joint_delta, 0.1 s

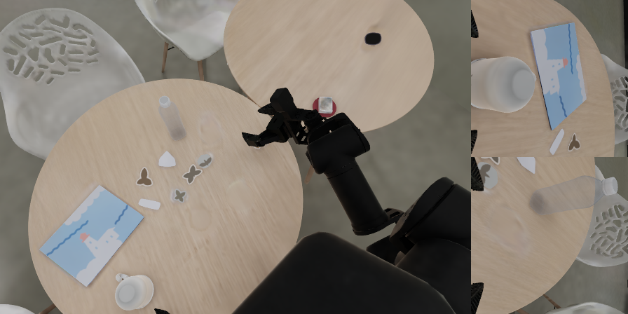R joints 8 -7 -17 -116 11 46 42, 476 -319 164, 77 24 -59, 28 -96 -3, 95. L joints 56 4 8 -127 5 11 -8, 251 264 105, 82 -6 -57, -7 -100 0, 95. Camera 161 1 950, 29 -25 -92, -65 -76 0

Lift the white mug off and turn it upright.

L422549466550527527548500
